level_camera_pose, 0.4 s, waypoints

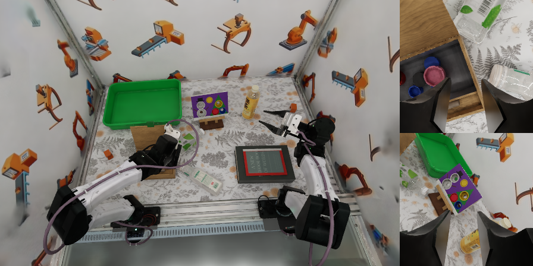R 226 672 481, -89 -4 45, 39 -57 72, 36. L -147 858 406, 16 74 66, 95 7 -30, 42. Camera 950, -2 85 52, 100 2 0
R557668370411496545539443572036 L463714352516574566595507470042

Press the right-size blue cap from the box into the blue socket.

R557668370411496545539443573036 L436715351507583555599500487043
